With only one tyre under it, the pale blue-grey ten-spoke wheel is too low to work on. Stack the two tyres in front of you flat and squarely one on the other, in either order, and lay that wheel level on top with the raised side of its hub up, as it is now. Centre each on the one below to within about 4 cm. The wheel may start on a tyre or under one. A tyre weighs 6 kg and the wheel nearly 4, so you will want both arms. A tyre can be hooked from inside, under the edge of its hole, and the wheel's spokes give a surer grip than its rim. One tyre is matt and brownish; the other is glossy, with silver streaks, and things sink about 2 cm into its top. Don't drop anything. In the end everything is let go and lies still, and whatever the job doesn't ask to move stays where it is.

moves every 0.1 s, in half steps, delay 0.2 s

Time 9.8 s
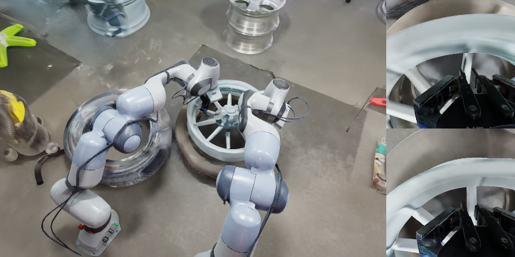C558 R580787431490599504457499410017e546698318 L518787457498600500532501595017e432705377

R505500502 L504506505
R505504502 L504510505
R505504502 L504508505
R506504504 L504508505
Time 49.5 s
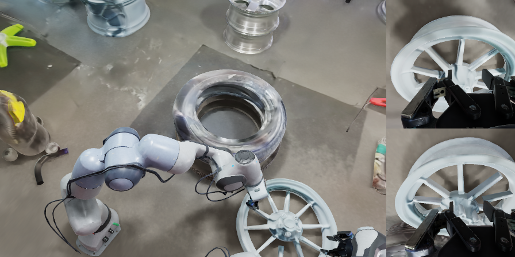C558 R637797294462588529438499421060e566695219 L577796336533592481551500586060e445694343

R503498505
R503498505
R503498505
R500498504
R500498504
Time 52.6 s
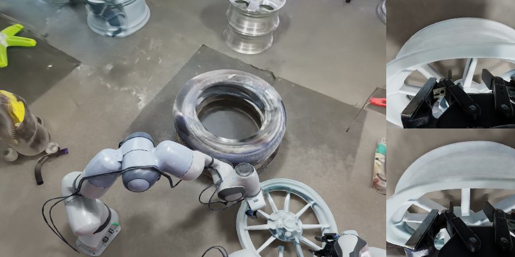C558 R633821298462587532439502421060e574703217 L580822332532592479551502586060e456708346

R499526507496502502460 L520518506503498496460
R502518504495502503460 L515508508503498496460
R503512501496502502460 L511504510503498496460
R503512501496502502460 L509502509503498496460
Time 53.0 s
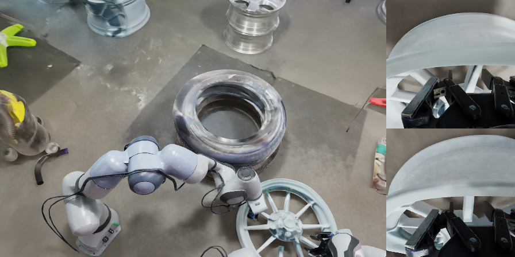C558 R632825299461586532439502421044e576705217 L583826331532592478550503586042e459711346

R503512501496502502471 L503506496502500499472
R497512493493502503481 L498506490502500499482
R497512493493502503481 L498506490502500499482
R497512493493502503481 L498506490502500499482
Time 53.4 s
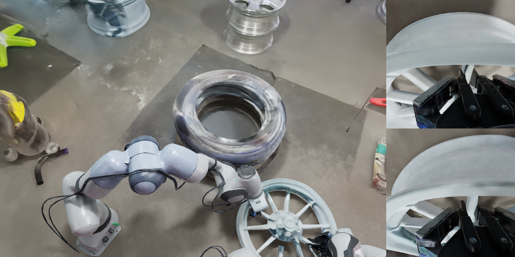C558 R633824300463587533439504421019e576705217 L584826333533592480550501587018e459712346

R497512493493502503490 L499506489
R497512493493502503490 L499506487
R497512493493502503490 L499506489
R497512493493502503490 L499506489
R497504493493502503490 L499498489
R497496493493502503490 L499490489
R497476493493502503490 L498472490
R497458493493502503490 L498452490
R497450493493502503490 L498444490
R497442493493502503490 L498436490
R497442495495502503490 L500436491
R502444499 L503438492
R506448504 L505440496
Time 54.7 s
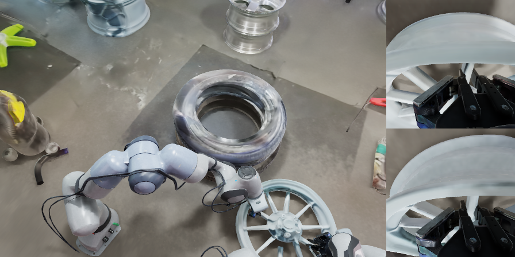C558 R632824299461586532440502420018e575705217 L583826333532593479551502586017e459712346

R507450506 L505440497
R508450507 L506440499
R508450507 L506440499
R507458510 L505442502
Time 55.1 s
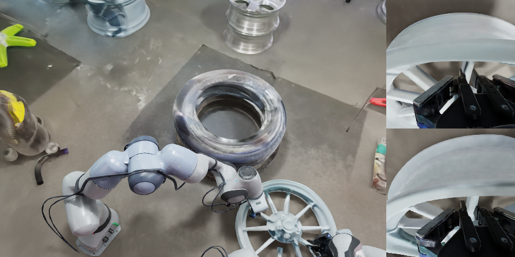C558 R631822298461587531440501420018e574704217 L583825332531593479551502586017e459711345

R505470511 L504450503
R503484512502506504490 L501458506
R503492512504506503490 L503466505
R505496511504506503490 L504472505
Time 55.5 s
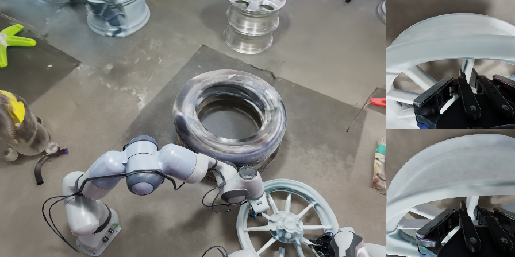C558 R632818298461588529440500420018e573701218 L583822331532593480551501586017e458709345

R506498508 L506478504
R509500505 L509484500
R510500502 L510490498
R510502502 L509494496
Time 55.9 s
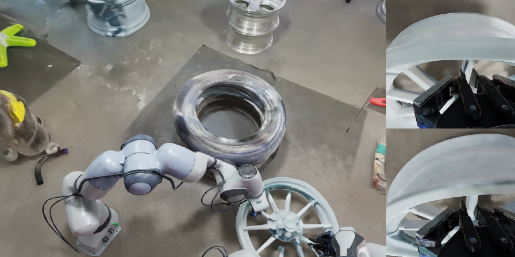C558 R631817299460586531439500421019e572701218 L582819333532593481550500587017e457707344

R509502500 L509496496
R507502501 L509496496
R507504501 L509498496
R507504501 L507498497
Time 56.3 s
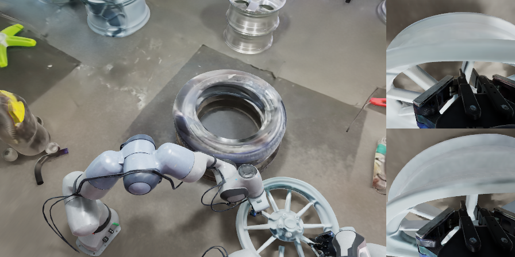C558 R631817299460586531438500421019e572701218 L583818333533593481550500587017e457707344

R505504502 L505500497
R504504500 L505500497
R503504501 L505500497
R503504501 L504502498
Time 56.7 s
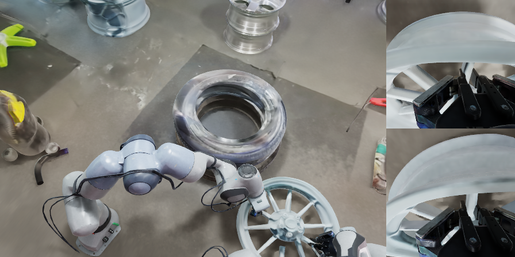C558 R632817299461587531438500421019e573701218 L583818332533592481549500587017e457707344

L504502498
hold
hold
hold
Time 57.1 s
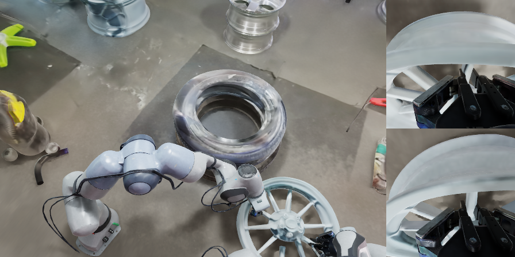C558 R632817299461587531438500422019e573701219 L583818332534592481549500587017e457707344

hold
R506496504 L507500501
R512494507 L515498504
R520472510 L521476508
R524452513 L527458510
R519416509 L521422508
R511384506 L516394506
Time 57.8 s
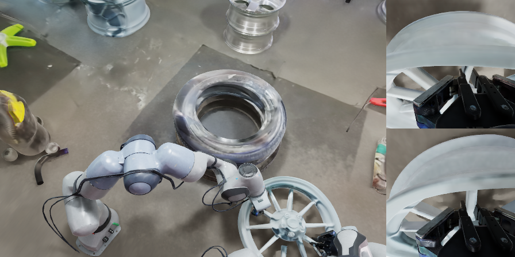C558 R635816300462587531438501422019e573700219 L586815333535592481549500587017e456707344

R501360502 L505372502
R490348498 L495358498
R482346495e434440524 L487356495
R480348494e438444527 L484358494
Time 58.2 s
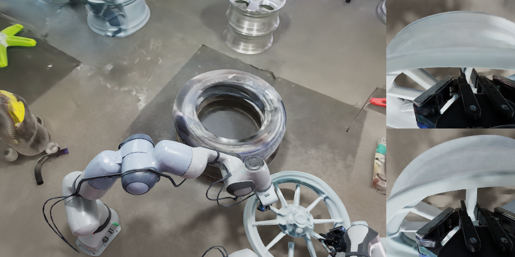C558 R639799302463587531438502422019e570697221 L590799335536591481550499587017e454704343

R481352493 L486362493
R486352493 L490364493
R490350493 L495366494
R492346493 L499364494
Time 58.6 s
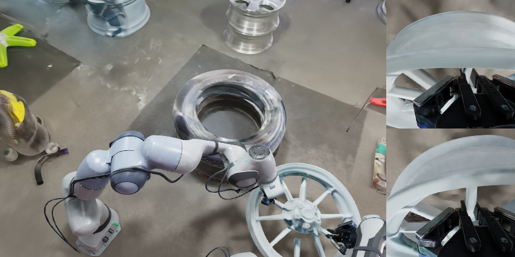C558 R638781302463588530438501422019e563692223 L588780335535592481551499586017e449697342

R493344494 L501364497
R494344496 L503366501
R491360513 L497384517
R486376531504502503490 L494404534
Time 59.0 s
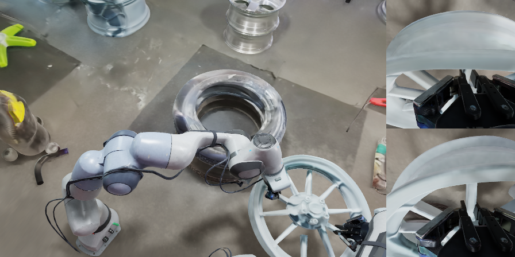C558 R637760302462588529439500421019e559688225 L587757334534592481550499586017e445693340

R476408562 L484440565
R468434588502500504490 L473468590496496502490
R461456611 L466490611
R457468626504498505490 L461502624498494501490
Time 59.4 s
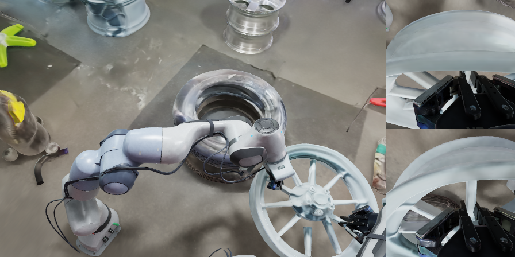C558 R634747309463588529440501420019e558686229 L584744341534592481550500587017e442691341

R455472631504498505490 L458508628500494500490
R452474628506498504490 L455510625500494500490
R450476625505498506490 L451510622500494500490
R449474623508498507490 L449508619500494500490
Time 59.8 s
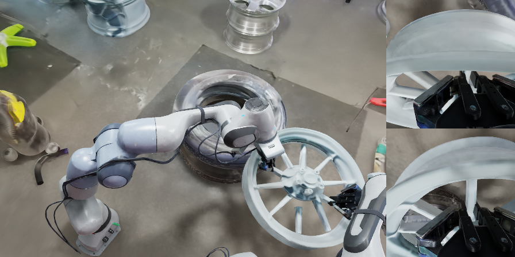C558 R628746329463589526442500419019e559683237 L578743360534592481548500588017e438690345

R447474624508500507490e518496549 L449508619500494500490
R450472625508500507490 L449506619500494500490
R450472625509500509490 L449506619500492500490
R451468627507500510490 L449504619497492499490
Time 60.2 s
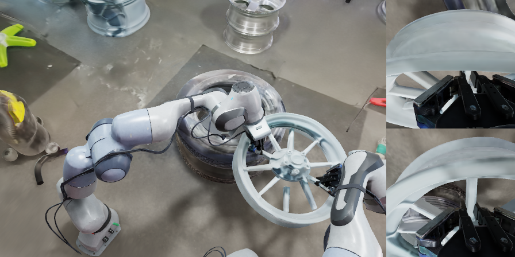C558 R620747348463589525444500417018e561681246 L569743378534592482547500588017e434688349

R453466626506498508490 L450504616497492499490
R455462627506498508490 L451502618496492497490
R455460627508498507490 L451500618498492496490
R454458628508500507490 L451498618499492498490
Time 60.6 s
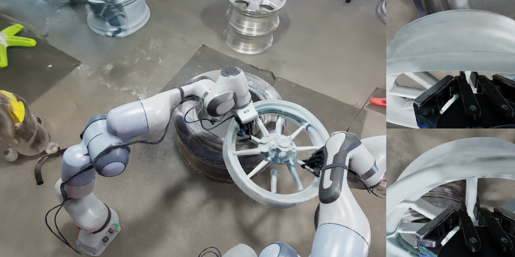C558 R612748364462589525445500416018e563681255 L561744394534592483545500589017e431688352

R453458626508500507490 L449498617499492498490
R453460626507500510490 L449498617497492499490
R453462626507500510490 L449500617497492499490
R455464627507500510490 L451502618497492499490
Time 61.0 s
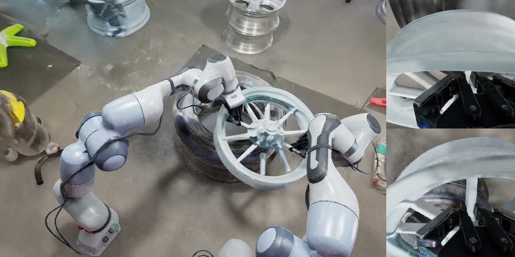C558 R602747385462589524448501415018e565682267 L551744413535592484543499591017e428688357

R457470630505500511490 L452506619496492500490
R460474631506498513490 L455510620496492500490
R462480632506498513490 L457514621495492498490
R461484635507498515490 L456516622495492498490
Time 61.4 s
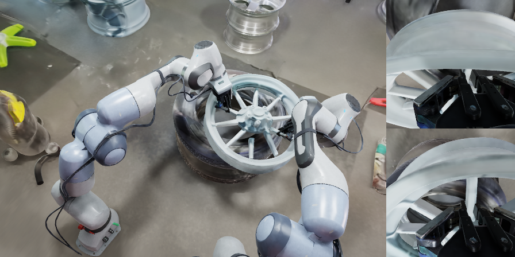C558 R592745402463590523450501414018e569685278 L539742430535593486540499592017e425689361

R460486636507498515490 L454518623495492498490
R458486637504498514490 L452518624495492498490
R461494629504498514490e523584620 L455526616495492498490
R464504621501500513490e511584618 L456534609493494499490
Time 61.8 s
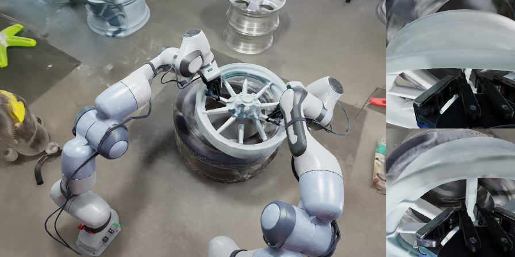C558 R582745420462589523452502412018e573692290 L529742446536592487538498593017e424692367

R476524595501500511490 L471552584494494501490
R488542574500502509490 L482568566494496501490
R504548547500502509490 L499576540496496500490
R513550527502504508490 L510576522496496500490
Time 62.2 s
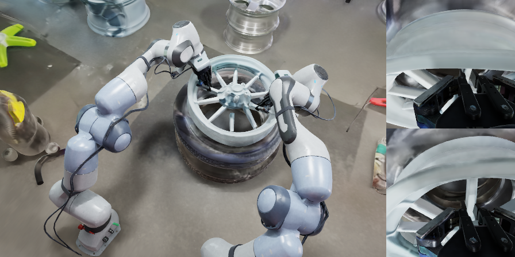C558 R574748435459589522454501411018e574700303 L521745460536592487536499593017e424697373

R519538518503504505490 L515564513
R518528514504504505490 L512554507
R517524512 L511546504
R516526510 L509544500
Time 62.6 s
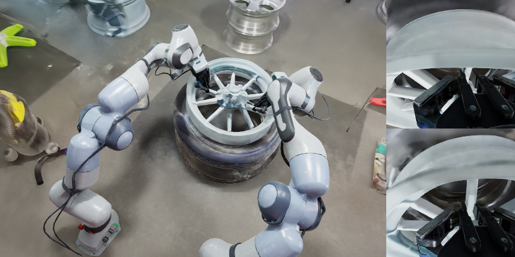C558 R574754437457588522454499411018e575703306 L521752462536592487536499593017e424699376

R516530510 L508544498
R515534508 L507544497
R515534508 L507542497
R517532508 L506538495
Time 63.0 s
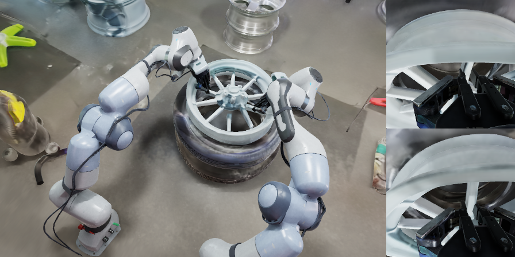C558 R574755437457588522454500411018e575704306 L521755463537592487536499593018e424699376

R516530506503502501530 L506532495496498500530
R518528505503502501530 L507528492496498500530
R518528505501502502530 L507524492496498500530
R522540494498500501521 L489542496497498508521
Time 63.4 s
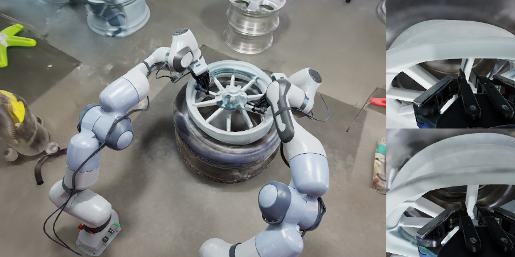C558 R573754439457587524453501412027e575704306 L523754463540591487535498594026e424699376

R530556484494498501509 L472572506495498513508
R527558483493498499500 L467584511493496514500
R517548485495496498500 L473574513495498513500
R507532490496494497500 L485546511498498510500
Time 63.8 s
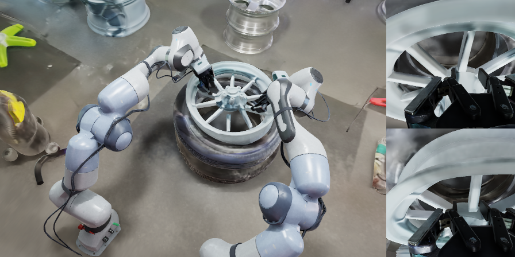C558 R575755439456586526451501413048e576704306 L524753461540591487535498594047e424698375

R502512495499496494500 L495518509
R501500497499496494500 L501498506
R501494497499498494500 L503486505
R499492498 L502486504
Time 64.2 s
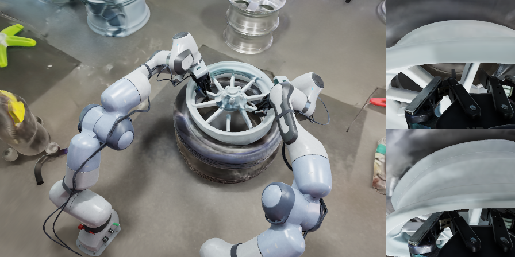C558 R576759438455586524452499412048e578706306 L522761461537591484534502594047e424700376

R497492499 L499490503
R499494498 L496496502
R499496498
L496502497
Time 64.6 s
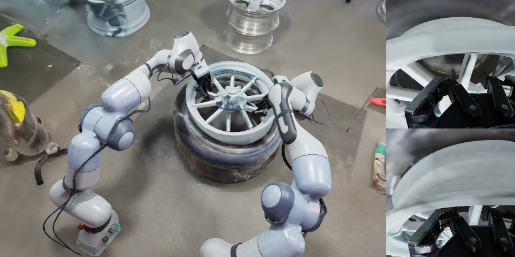C558 R576759439456587524453500412048e577706306 L523759462537592487534500594047e425700376

R503502496 L498502496
R503502496 L498502496
R504502498 L498502496
L498502496
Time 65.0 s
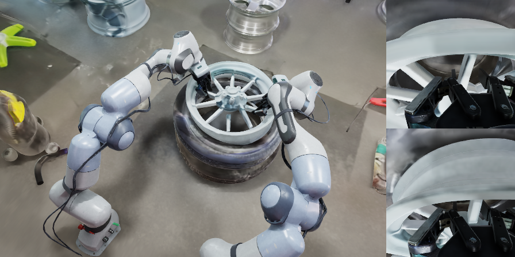C558 R576758438456587523453500412048e577705306 L522759463537592487534500594047e425700376

hold
hold
hold
hold
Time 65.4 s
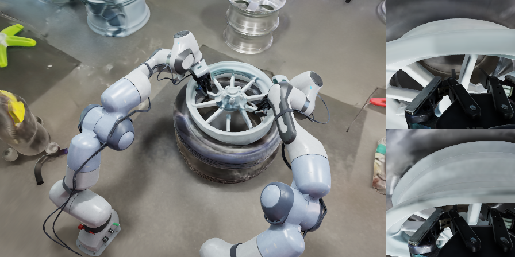C558 R576759438457587523453500412048e577705306 L522759462536592486534501594047e425700376

hold
R505486496 L494486501
R511474490 L487474500
R525442477 L471438500
R537414465 L457406502
R536386463 L454376501502502499500
R529368467 L459360502
R515372460504502505500 L459368488
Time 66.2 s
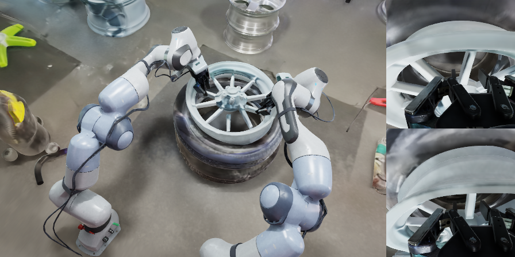C558 R581749434459588522453500412048e576703305 L518750462536592486535501594047e424698376

R500382453503502507500 L457384478
R492410426504500509500 L438412456
R492430398502498510500 L418432437
R495448376502498510500 L403446420
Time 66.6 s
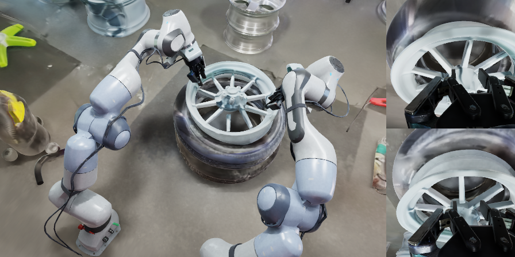C558 R584733429461589523452501412048e574700302 L512733460536592486535500594047e421696374

R496464363501498506500e445406373 L396454405
R493482382e438418395 L411466409497504495500
R492498407 L429478423497504495500
R489510443 L457492445497504493500
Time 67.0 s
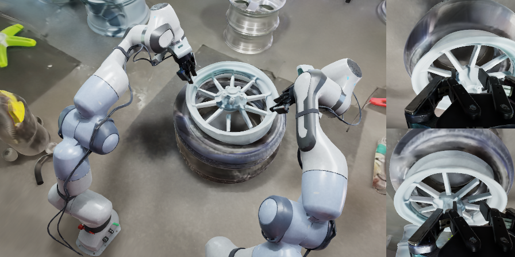C558 R585721414457587525451500413048e571691290 L500723453534593488533500594047e414687364

R486514471 L481502465498504492500
R486514489504496503500 L498508481498506492500
R489510496505496506500 L506508489499506489500
R491506500507496506500 L508504494499506489500
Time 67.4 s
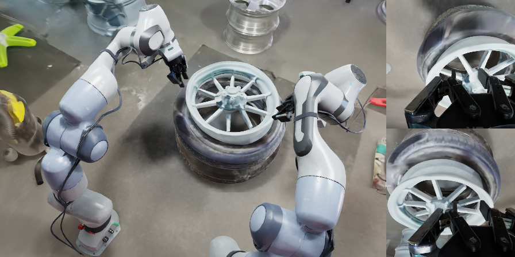C558 R584720404460589522451499413048e565684283 L492721446533594487533502595047e409680355

R494504501508496507500 L509500496499506489500
R498502501506498504500 L503498496501504493500
L501496497
L498496496
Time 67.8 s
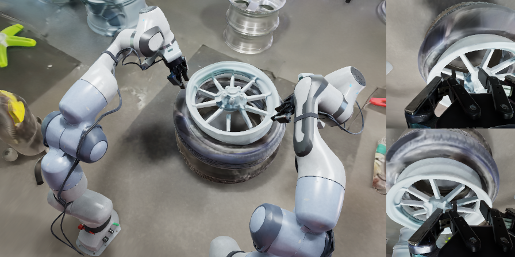C558 R584721404457587523452499412048e565684282 L493722445535593486534501594047e408680355

R496498502 L500496496
R496498502
hold
hold
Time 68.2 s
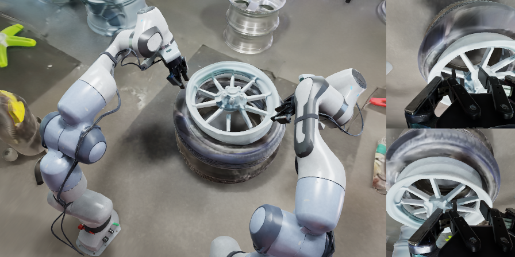C558 R583721404457587524452500412048e564683281 L493721445536592486535500594047e408680353

L502502504
hold
hold
hold
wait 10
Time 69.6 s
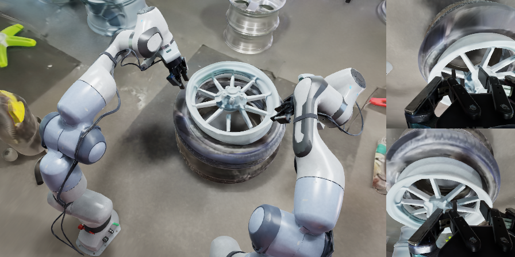C558 R584721404457587524452500412048e564683281 L493721445536592486535500594047e408680353

hold
hold
hold
hold
hold
